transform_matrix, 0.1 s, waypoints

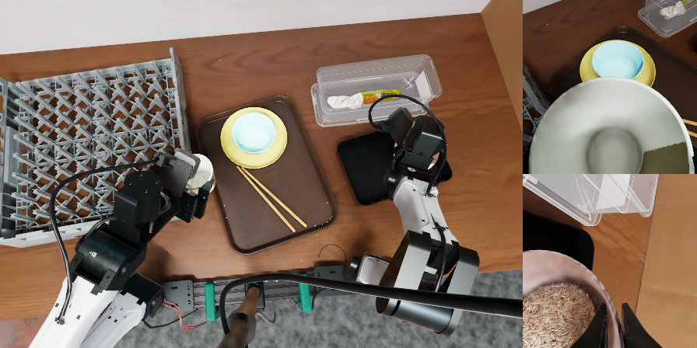R 318 -454 131, 57 -61 -55, 22 -54 81, 8. L 235 97 236, 66 -44 -61, -55 -84 0, 74. Camera 20 -27 906, 29 -2 -96, -10 -100 -1
right matrix: 0.790 0.224 0.570 0.318 0.588 -0.535 -0.606 -0.454 0.170 0.814 -0.555 0.131; gripper: 0.008
left matrix: 0.507 -0.550 0.664 0.235 -0.334 -0.835 -0.437 0.097 0.795 0.000 -0.607 0.236; gripper: 0.074

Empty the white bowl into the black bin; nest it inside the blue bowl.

right matrix: 0.825 0.299 0.479 0.315 0.540 -0.169 -0.825 -0.421 -0.166 0.939 -0.301 0.119; gripper: 0.000
left matrix: 0.503 -0.549 0.668 0.235 -0.332 -0.836 -0.436 0.097 0.798 -0.002 -0.603 0.236; gripper: 0.034
